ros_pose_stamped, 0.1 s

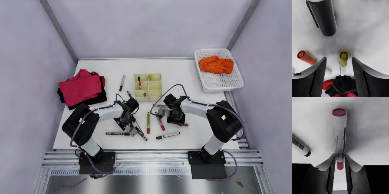R 204 -182 19, 0 -1 -100, 98 -19 0, 15. L 247 186 18, 15 9 -98, -66 75 -3, 48. Camera -160 16 970, 51 1 -86, 0 -100 -2
right_pose: {position: {x: 0.2040, y: -0.1822, z: 0.0185}, orientation: {x: 0.772, y: 0.636, z: -0.002, w: 0.003}}
right_gripper: {position: 0.0152}
left_pose: {position: {x: 0.2468, y: 0.1861, z: 0.0180}, orientation: {x: -0.355, y: 0.931, z: 0.019, w: 0.085}}
left_gripper: {position: 0.0477}

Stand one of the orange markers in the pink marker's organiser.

right_pose: {position: {x: 0.2042, y: -0.1823, z: 0.0187}, orientation: {x: 0.772, y: 0.636, z: -0.003, w: 0.003}}
right_gripper: {position: 0.0000}
left_pose: {position: {x: 0.2420, y: 0.1909, z: 0.0168}, orientation: {x: -0.351, y: 0.932, z: 0.029, w: 0.082}}
left_gripper: {position: 0.0478}
